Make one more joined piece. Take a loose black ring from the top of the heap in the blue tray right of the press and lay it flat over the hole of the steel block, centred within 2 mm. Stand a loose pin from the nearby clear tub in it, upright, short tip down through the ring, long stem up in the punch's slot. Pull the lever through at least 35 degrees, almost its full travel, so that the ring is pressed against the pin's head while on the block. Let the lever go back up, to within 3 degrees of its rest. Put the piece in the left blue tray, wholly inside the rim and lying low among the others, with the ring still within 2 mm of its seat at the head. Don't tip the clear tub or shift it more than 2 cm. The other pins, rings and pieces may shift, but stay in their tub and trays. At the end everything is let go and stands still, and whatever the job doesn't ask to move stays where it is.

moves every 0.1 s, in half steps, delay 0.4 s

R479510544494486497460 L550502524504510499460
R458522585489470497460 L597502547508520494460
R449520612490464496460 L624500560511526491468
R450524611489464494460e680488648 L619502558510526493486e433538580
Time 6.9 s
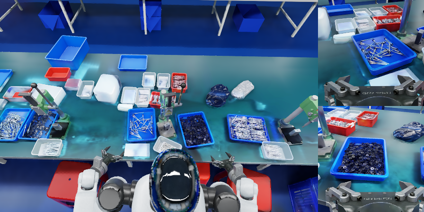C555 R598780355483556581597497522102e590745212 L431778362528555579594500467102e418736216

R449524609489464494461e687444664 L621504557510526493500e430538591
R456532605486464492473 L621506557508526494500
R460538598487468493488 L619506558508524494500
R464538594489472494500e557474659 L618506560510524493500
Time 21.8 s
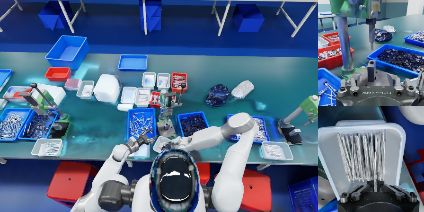C555 R505808372457587524451500413006e605683353 L494780393567535565570500428060e402760264

hold
hold
hold
R500462500
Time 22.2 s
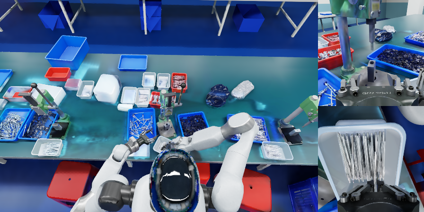C555 R505808372456587524452500412006e606682353 L494780393567535565570500428060e402760264

R500424500
R499396507494518511495
R504394513487536519495
R513414521480554526495e583510441
R514430525476564533495e584534440
R519448524472568537495
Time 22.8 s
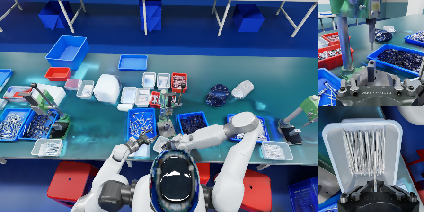C555 R506797373456587524447497415006e610678349 L494780393567535565570500428060e402760264

R519454524472566537495
R523468525466562540495
R523480525464558543495
R527492532462558544495e552560439
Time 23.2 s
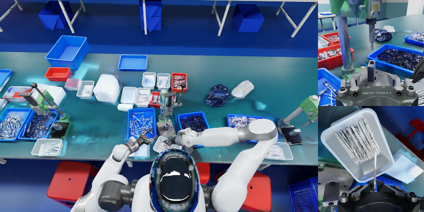C555 R510782378450582530420470448006e624679338 L494780393567535565570500428060e402760264

R526496534461556546495e545562440
R529500534461556546495
R530500535461556546495
R531502534461554546495
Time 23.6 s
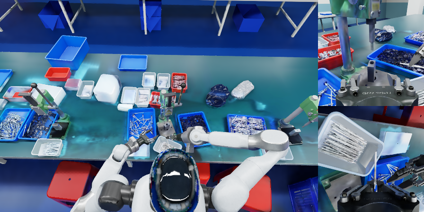C555 R514778382441574533421439495006e635687327 L494780393567535565570500428060e402760264

R533502535461554546495
R531502534461556546495
R530502532461556546495e514542457
R530504529459554544495e511542460
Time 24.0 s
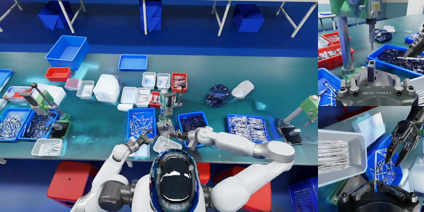C555 R519777388431562538453422542006e641696317 L494780393567535565570500428060e402760264

R531502531459554544495
R524502532461552546495
R516504532462550547495
R495510540462544553495
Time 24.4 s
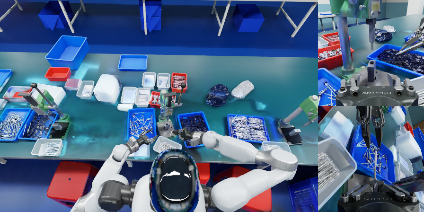C555 R525777395429551549502432574006e644703309 L494780393567535565570500428060e402760264

R472510546465540558495
R461514548471534555495e471572524
R455518546472530551495e465578524
R466518534483518531495
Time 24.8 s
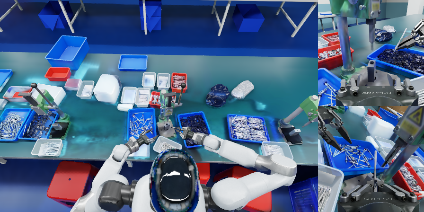C555 R527777402432542561550465579006e644711307 L494780393567535565570500428060e402760264

R476514521496506510495
R489508514
R490504510
R497502506
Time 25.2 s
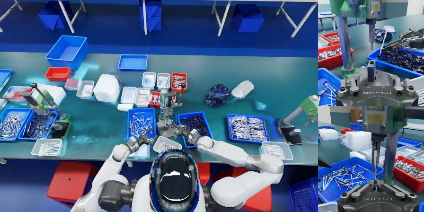C555 R519780410433530568571499570006e639721312 L494780393567535565570500428060e402760264

hold
hold
hold
hold
